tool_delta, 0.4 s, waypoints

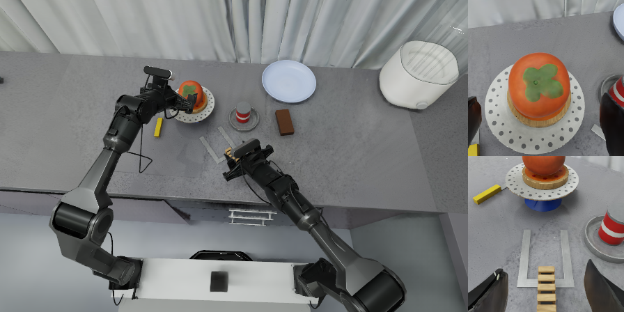R 12 656 311, -48 51 71, 83 -1 56, 60. L -166 604 482, 25 65 72, 94 0 -33, 97. Camera 798, 1 91 41, 100 -1 0

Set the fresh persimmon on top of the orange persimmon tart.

R500500500500500500501 L495498504501497500501
